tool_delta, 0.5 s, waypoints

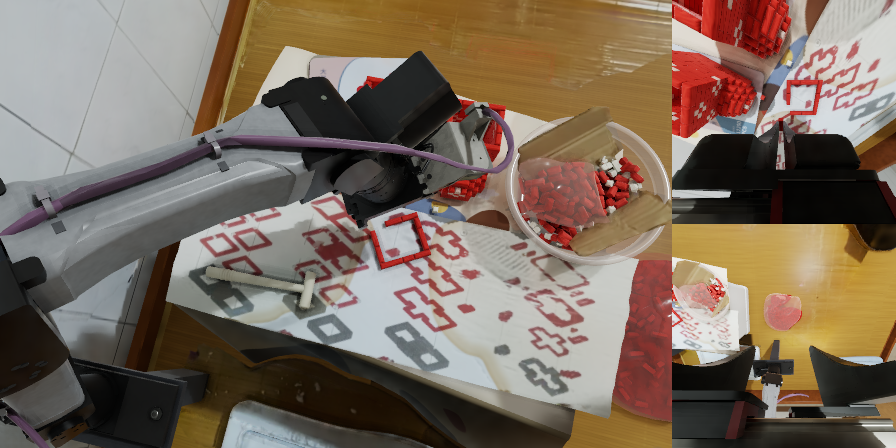R 518 319 43, 12 88 46, 98 -2 -20, 87. L -1 573 176, 31 95 9, 27 0 -96, 6. Camera 639, -9 96 25, 100 9 0

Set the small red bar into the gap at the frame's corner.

R500500500 L497501514500497498494
